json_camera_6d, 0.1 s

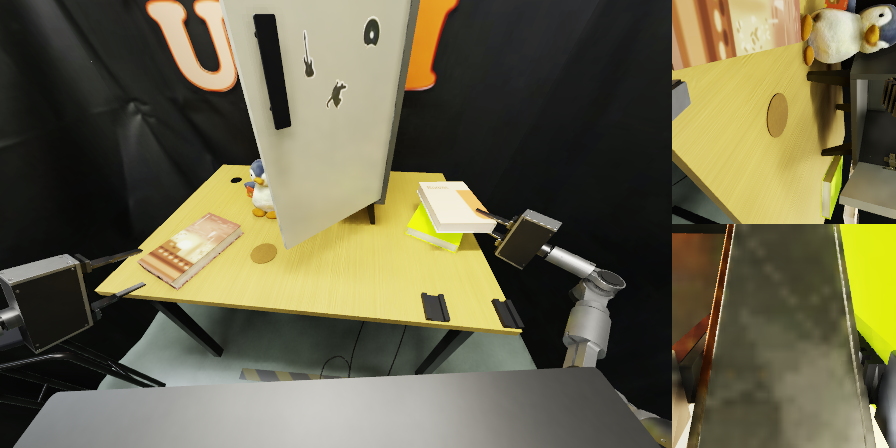R 454 -22 701, -62 -51 59, 3 75 67, 41. L -481 110 526, 36 -26 89, 24 -90 -36, 92. Base. Head -2 42. Camera 578, -1 -74 -67
{"right": {"position": [0.454, -0.022, 0.701], "rotation": [0.780, -0.431, 0.453, 0.026, 0.746, 0.665], "gripper": 0.041}, "left": {"position": [-0.481, 0.110, 0.526], "rotation": [-0.902, -0.346, 0.260, 0.240, -0.900, -0.363], "gripper": 0.092}, "base": [0.000, 0.000, 0.000], "head": [-0.033, 0.731]}

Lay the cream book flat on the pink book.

{"right": {"position": [0.446, -0.019, 0.694], "rotation": [0.746, -0.452, 0.489, 0.019, 0.748, 0.663], "gripper": 0.000}, "left": {"position": [-0.472, 0.111, 0.517], "rotation": [-0.881, -0.364, 0.301, 0.242, -0.895, -0.376], "gripper": 0.092}, "base": [0.000, 0.000, 0.000], "head": [-0.034, 0.731]}
